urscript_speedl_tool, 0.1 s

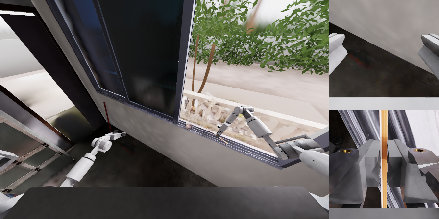R 519 788 517, -4 100 4, 79 0 61, 7. L -465 823 570, 1 71 70, 100 0 -2, 74. Base. Camera 860, 0 65 76, 100 1 0

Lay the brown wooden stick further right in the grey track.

speedl(in_tool([-0.225, 0.117, 0.023, -0.02, -0.03, -0.87]), a=5) # right
rq_move(255) # right
speedl(in_tool([-0.004, -0.006, -0.003, 0.00, 0.00, 0.00]), a=5) # left
rq_move(0) # left
set_base([0.000, 0.001, 0.01])
